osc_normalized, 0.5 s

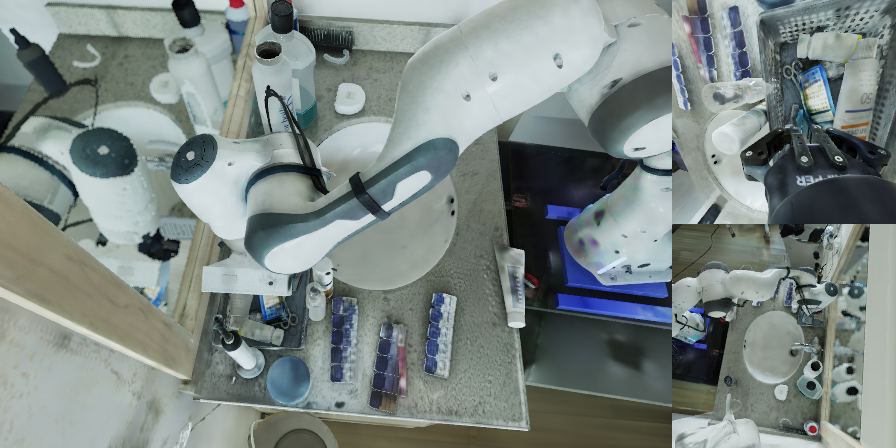R 642 181 43, -23 1 -97, 97 -1 -23, 16. Camera 518 457 788, 5 -46 -89, -99 -12 0

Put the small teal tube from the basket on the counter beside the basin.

[-0.001, -0.007, -0.039, 0.000, 0.000, 0.000, 0.63]
